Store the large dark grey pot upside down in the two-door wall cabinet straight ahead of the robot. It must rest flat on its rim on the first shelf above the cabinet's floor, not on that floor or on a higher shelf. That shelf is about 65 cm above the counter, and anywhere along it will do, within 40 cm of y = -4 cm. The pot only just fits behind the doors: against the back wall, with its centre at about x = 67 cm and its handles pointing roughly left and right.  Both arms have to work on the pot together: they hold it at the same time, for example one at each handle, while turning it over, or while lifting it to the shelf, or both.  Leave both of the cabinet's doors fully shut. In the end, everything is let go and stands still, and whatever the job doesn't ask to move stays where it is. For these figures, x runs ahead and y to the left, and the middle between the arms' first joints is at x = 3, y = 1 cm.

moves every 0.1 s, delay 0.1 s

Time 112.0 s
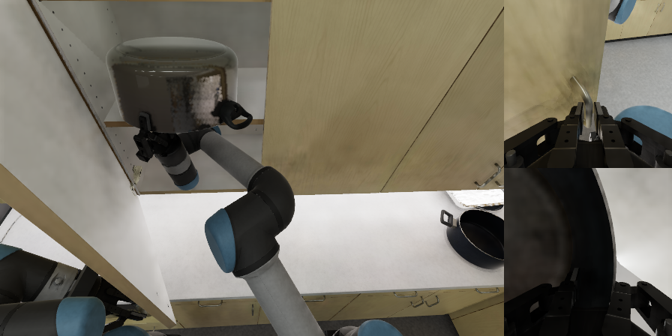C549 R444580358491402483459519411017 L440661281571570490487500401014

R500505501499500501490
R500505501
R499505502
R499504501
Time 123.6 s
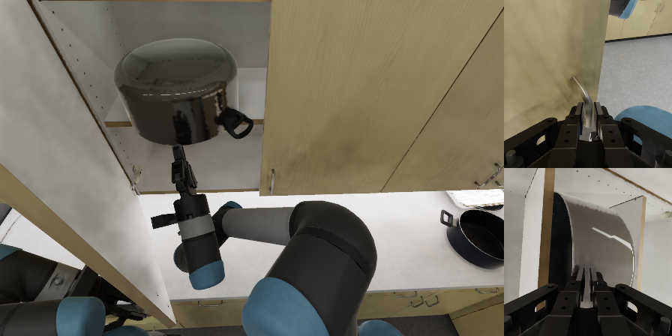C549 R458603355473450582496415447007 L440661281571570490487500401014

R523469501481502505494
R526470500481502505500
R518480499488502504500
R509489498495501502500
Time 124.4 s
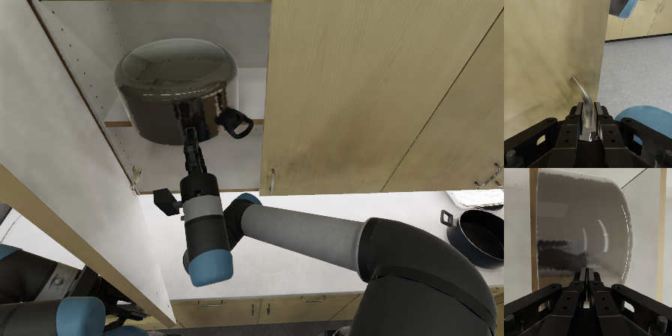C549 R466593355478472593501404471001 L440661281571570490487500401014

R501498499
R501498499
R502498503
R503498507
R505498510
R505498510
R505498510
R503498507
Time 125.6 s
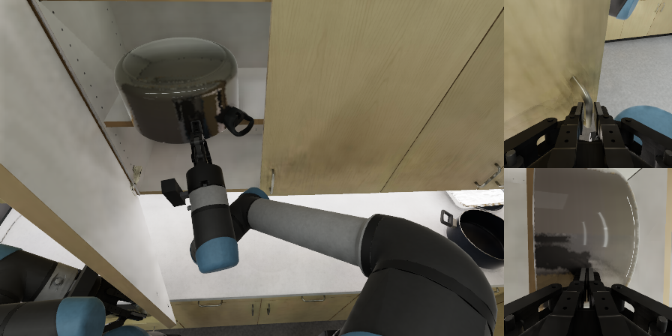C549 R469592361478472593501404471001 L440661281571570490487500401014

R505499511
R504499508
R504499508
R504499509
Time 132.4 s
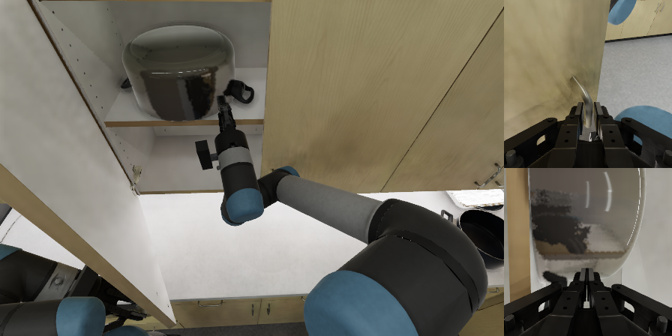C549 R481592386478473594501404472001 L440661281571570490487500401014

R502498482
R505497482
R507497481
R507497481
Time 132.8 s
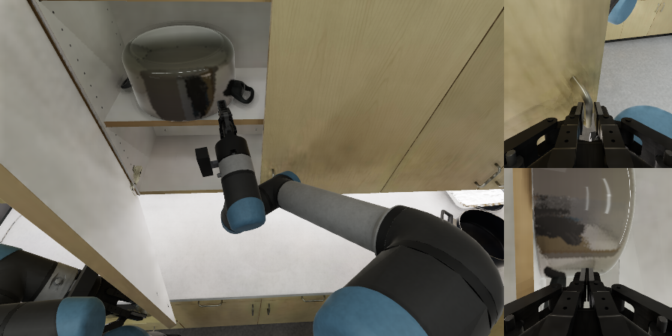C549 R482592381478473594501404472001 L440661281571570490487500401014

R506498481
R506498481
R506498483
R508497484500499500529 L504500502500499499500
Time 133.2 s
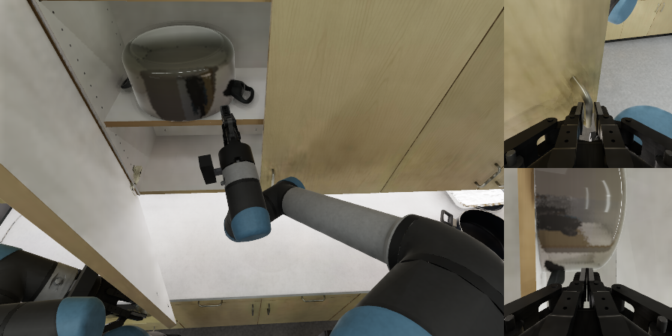C549 R484592375478473594501404472001 L440661281571570490487500401014

R511498485500499500529 L508500504500499497500
R513498485500498500527 L511500505499499495500
R513498486500499500515 L511500505499499495500
R513498486 L511500506499499495500
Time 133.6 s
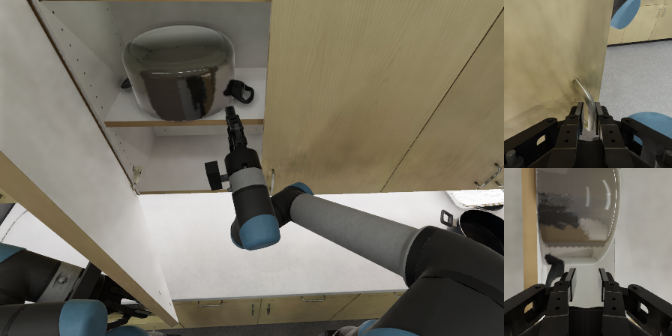C549 R488592371476473593501404473028 L443661283573567491488500401014

R513498487 L511501506500499496500
R513498488501499500500 L510501505500499496500
R514498489501499500524 L509501505500499496500
R515498490501499500524 L508501504499499496500
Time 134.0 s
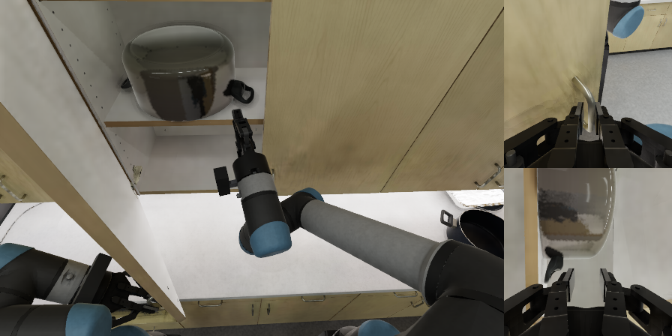C549 R492591367476473593501404473031 L446661285577563492489500401014

R516498491500500500522 L508501504499499496500
R516498492500500500510 L508501504499499497500
R516499492 L509500504500499496500
R517499492 L509500504500500496500
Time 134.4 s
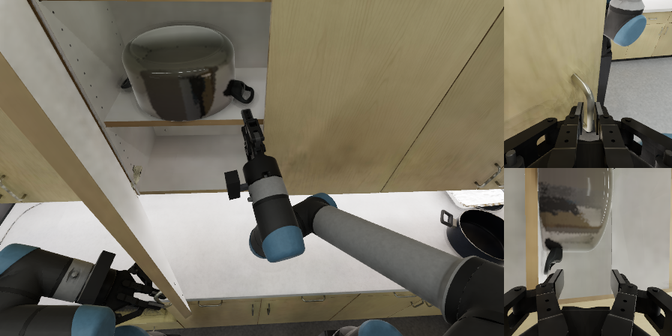C549 R497591365475474593501404473054 L449661286580559493491500400014

R515499492 L508501503500500496500
R516498493500500500520 L506501503499500497500
R516497495501500500520 L506501503499499497500
R518497496501500501519 L506500503
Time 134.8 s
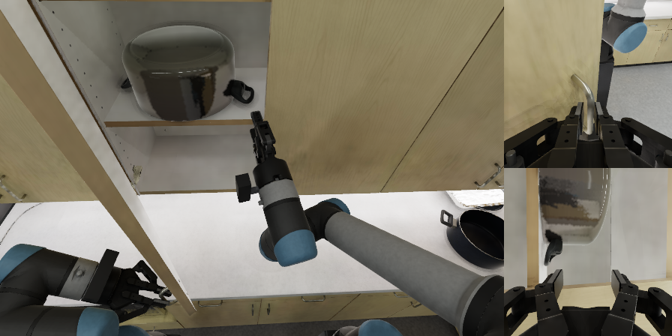C549 R503591363475474593501404473061 L452661288583556493492500400014

R517497497501501501507 L506501503500499497500
R517497496 L506501503
R517497497 L506501503500499497500
R516498497 L505501503499500497500
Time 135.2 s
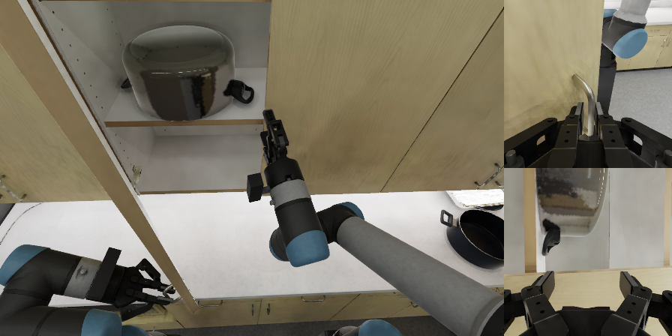C549 R509590363476473593501404472074 L454661289585553494493500400014

R516498497500501500511 L504501502499499497500
R516498497501502501511 L504501502
R517497497501502501510 L504501502500499498500
R517498498 L505501502
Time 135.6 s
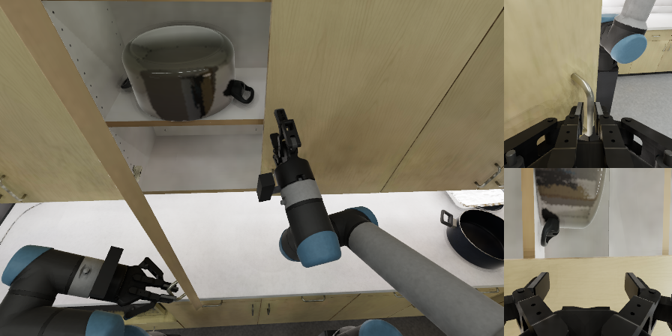C549 R515590362478473594501404472085 L455661290586550495494500400014

R517497497 L504501502500500498500
R517498497500501500500 L505501502500500498500
R516497497 L504501502
R516498497501502500500 L504501502
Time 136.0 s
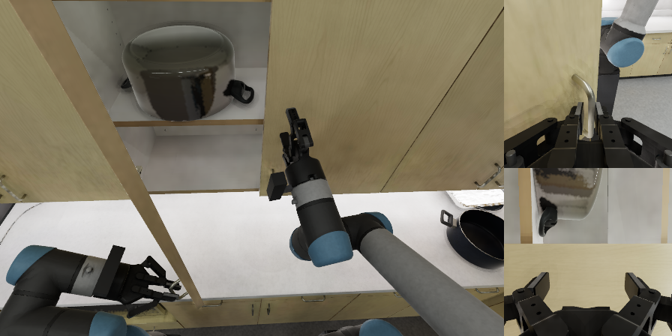C549 R521589362479472594501404472085 L457661291587548495494501400014

R516499497 L503501502499500499500
R516500496501502501500 L503501502
R517499496500502501500 L503501502
R517499496 L504501502500500499500
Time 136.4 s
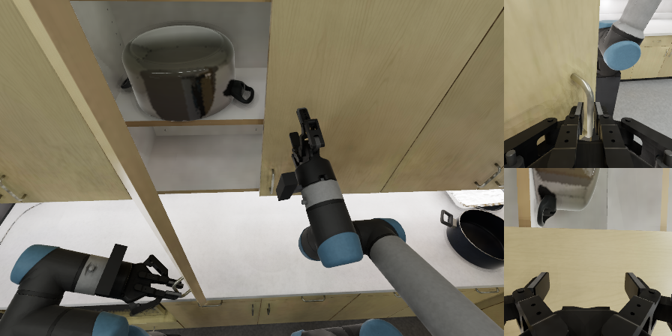C549 R526589362481472594501404471085 L458661292588547495494500400014

R517499496500502500500 L504502503
R514499496 L503502502
R508499497 L505501504499500499500
R503500497 L508501506
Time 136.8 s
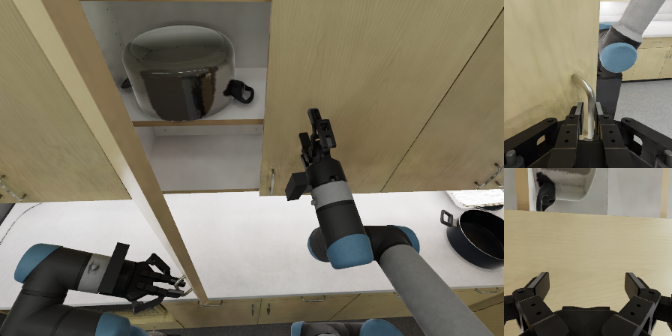C549 R532588362483472594501404472085 L459661293589546496495501400014

R500500498 L511502508
R500500498 L510502507500499500500
L510502507
R499499498 L510502508499499501500
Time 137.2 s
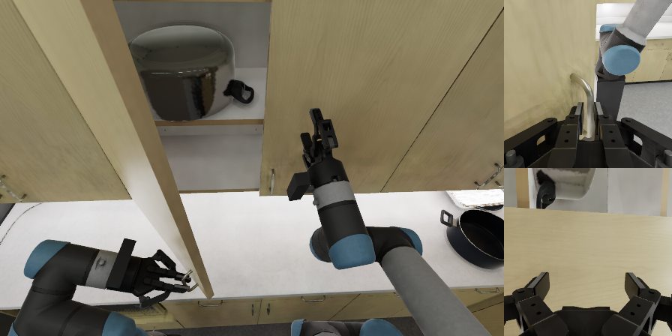C549 R533588362483472594501404472085 L462660296589545496495501400014

R499499498 L512502510499499503500
L512502510499498504500
L509502506
L508502507500498502500
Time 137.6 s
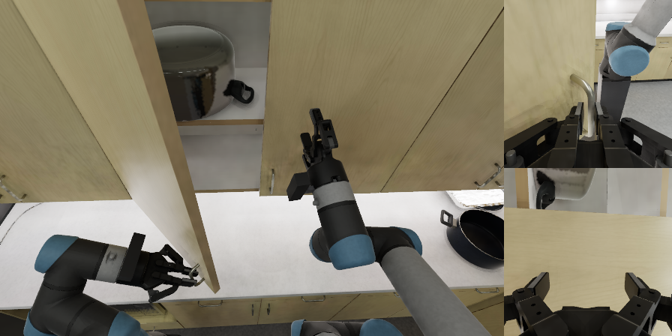C549 R532588361483472594501404472085 L466660299588548498497501400014

L509502508500498502500
L510502509500497503500
L510502509499497503500
L511502510499496504500
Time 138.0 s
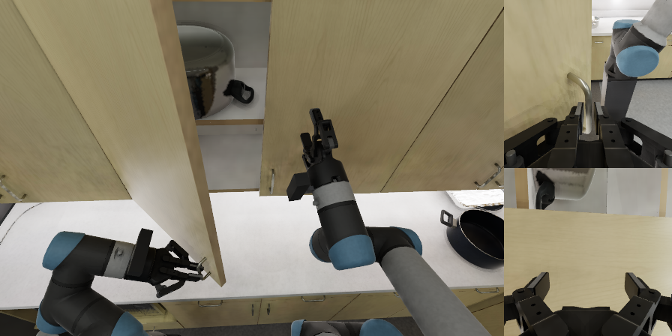C549 R532588361483472594501404471085 L469661302587550501501501400014

L512502511499496504500
L512501511500496504500
L511500512500496503500
L512499512500495503500
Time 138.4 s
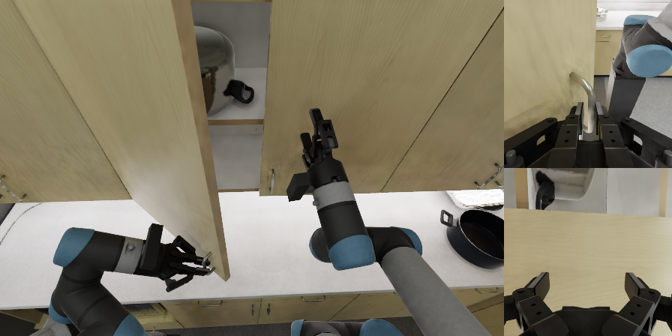C549 R532588361483472594501404471085 L473661306584554505506500400014

L509499509500496503500
L509499509500496503500
L509498511500496502500
L512498513500495502500
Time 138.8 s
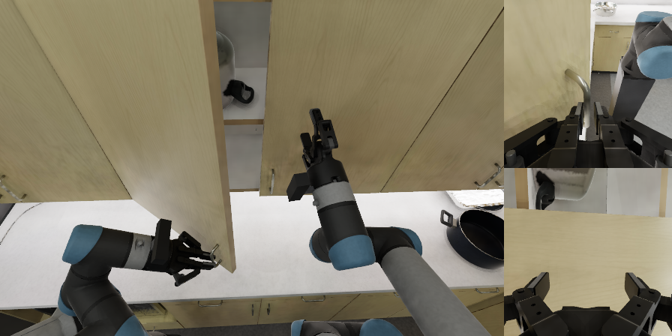C549 R532588361483472594501404471085 L476662310581557509511500401014

L509498510500496502500
L509499510500496502500
L509499512499495502500
L511499514499494502500
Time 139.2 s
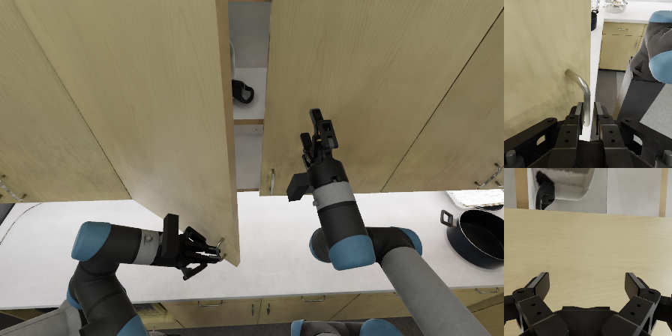C549 R532588361483472594501404471085 L479662314579560514517500401014

L511498514500494502500
L508498510500496501500
L508498510500496501500
L508499511500496501500
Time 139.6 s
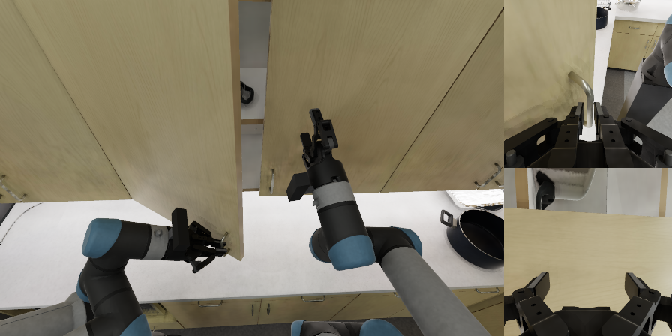C549 R532588361483472594501404471085 L482662318577561519523500403014

L510498514500495501500
L510499515500495501500
L510498515499495501500
L510499513500496501500
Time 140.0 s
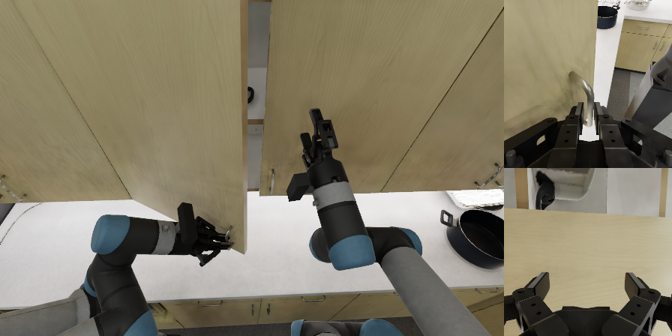C549 R532588361483472594501404471085 L485662323574563523529500404014

L509498513500496501500
L509499514500495500500
L509498516500494500500
L509499515500494500500
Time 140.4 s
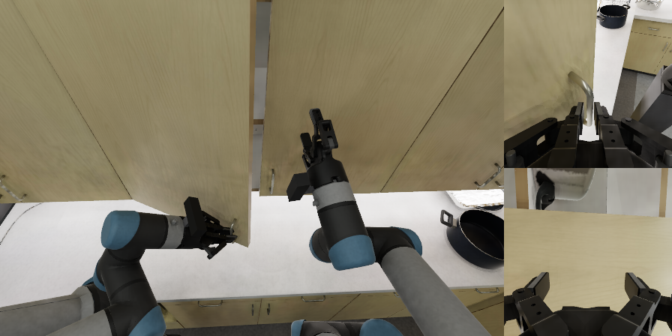C549 R532588361483472594501404471085 L488662328572563527535500406014

L509498515500495500500
L509499514500495500500
L509499515500494500500
L508499515500492500500
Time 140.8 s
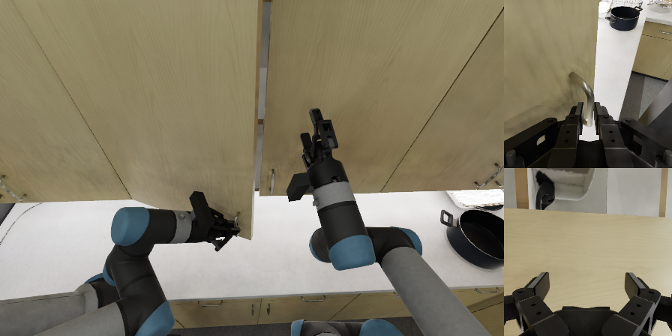C549 R532588361483472594501404471085 L491662334570564532541500409014

L508498516500491499500
L508498515500491499500
L507498513501493499500
L507499514501493499500
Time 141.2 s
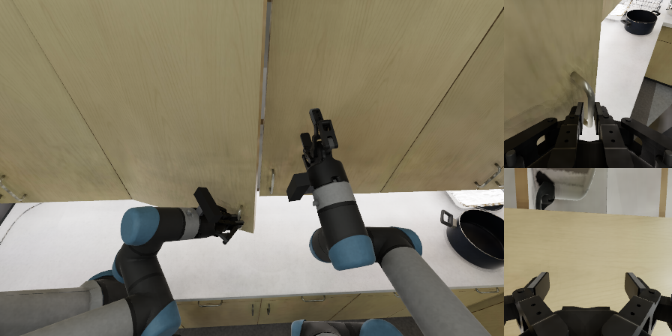C549 R532588361483472594501404471085 L493662339567563539551500414014

L507499515501492499500
L508499516500491499500
L507498515501491499500
L506498511501493499500
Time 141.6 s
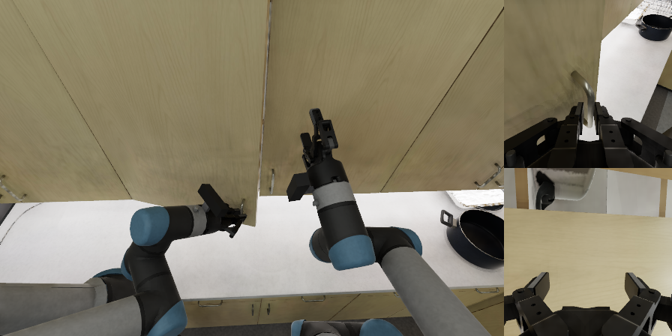C549 R532588361483472594501404471085 L495662344563562547559500420014

L505498512501493499500
L506499513500492499500
L506499516501489499500
L506499513501490499500
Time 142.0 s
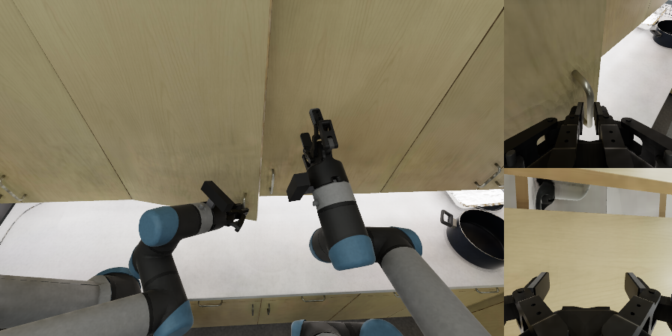C549 R532588361483472594501404471085 L496662349558561553567500426014

L505498514502490498500
L506498515502489498500
L505499515502488498500
L505499515502487498500
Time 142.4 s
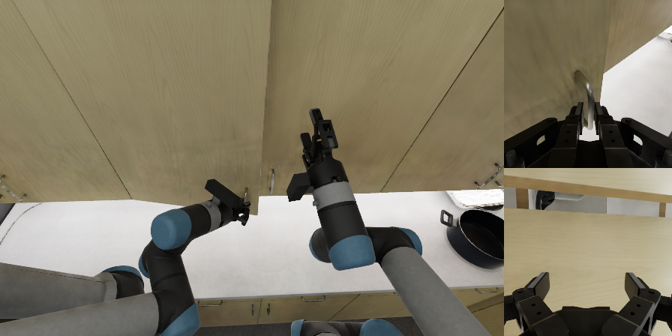C549 R532588361483472594501404471085 L497661355551559562577501436014

L504499515502487498500
L505498514502488498500
L504498513503489498500
L504499512503489498500
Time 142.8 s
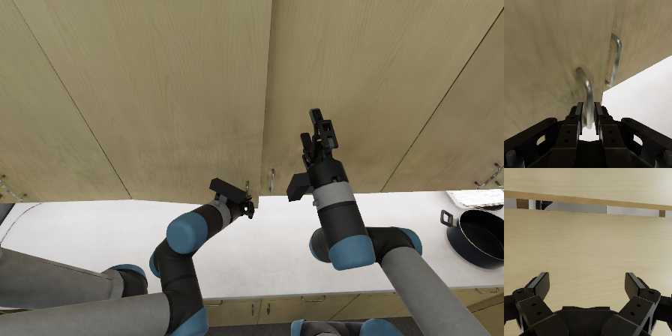C549 R532588361483472594501404471085 L498661360542557571586501449014

L504499512503489498500
L504498510502491499500
L503499510502493499500
L503499509503494499500
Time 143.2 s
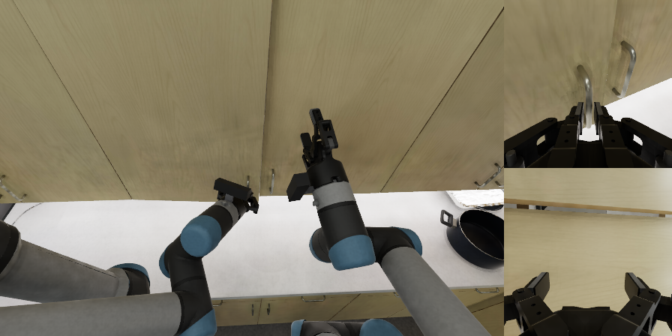C549 R532588361483472594501404471085 L499661364533554578592501461014

L502500508503494499500
L502499507503494499500
L502498507502495499500
L503499506502495499500
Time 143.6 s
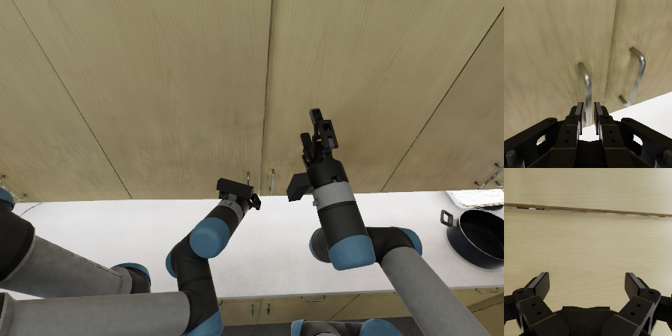C549 R532588361483472594501404471085 L499661367527551582595501468014

L503499505501496499500
L502499504501496499500
L502499504501497499500
L501499504502497500500
